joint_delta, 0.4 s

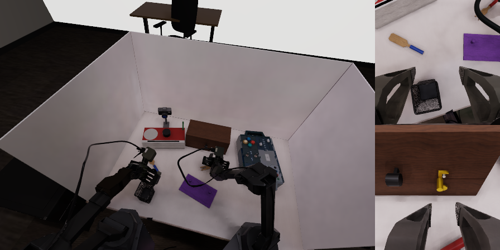R joints 34 30 37 59 -42 -25, 443 -134 79, 83 -10 -55, -13 -99 -1, 29. L joints -17 -36 58 -10 38 12, 243 198 217, 43 -23 -87, -39 -92 5, 69. Camera -66 26 987, 63 3 -78, 9 -100 3

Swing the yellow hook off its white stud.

R507513475514472489499
